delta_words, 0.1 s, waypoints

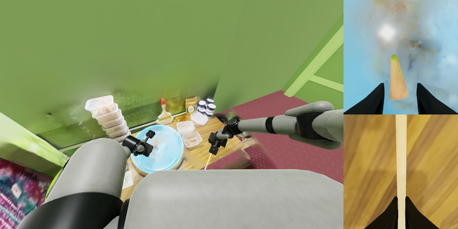R 280 677 365, 0 100 0, -84 0 54, 7. L -156 662 335, 17 93 33, 88 1 -47, 32. Base. Camera 1004, -1 71 71, 100 1 0

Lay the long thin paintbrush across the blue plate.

R left 15 up 5 cw 1 close 6 L up 10 tipaway 0 open 1 B500500500
